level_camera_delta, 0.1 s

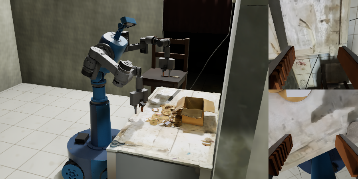R 33 788 1716, 0 100 0, -77 0 -64, 50. L 282 693 2268, 0 100 0, -89 0 45, 47. Base. Head -23 60. Camera 841, 0 34 94, 100 0 0

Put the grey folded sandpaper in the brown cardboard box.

R486506482500502500499 L500500500500500500499 B500500500 E500500
